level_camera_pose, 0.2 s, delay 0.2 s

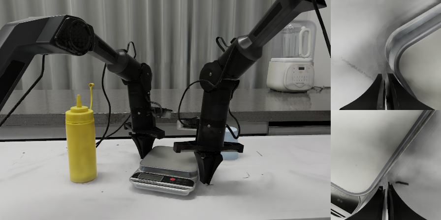R 89 269 530, -10 99 -6, 94 12 32, 0. L -56 270 671, 8 100 -1, 65 -6 -75, 0. Camera 291, 0 21 98, 100 0 0
R522567382490599494594512532000 L486567418508600499565494425000

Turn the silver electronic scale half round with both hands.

R516567382486599501598514512000 L494566419512599503547497412000
